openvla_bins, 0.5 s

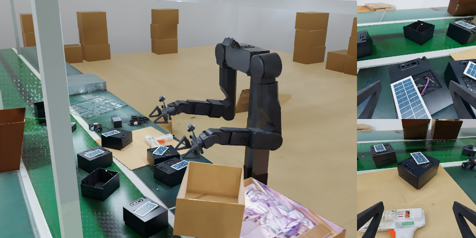R -144 -2 2119, -89 42 -17, -33 -34 88, 99. L 11 156 1713, -88 45 -17, -34 -31 89, 99. Camera 867, 0 -94 -34

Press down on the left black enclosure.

128 127 127 128 128 128 253 129 134 127 148 118 80 232
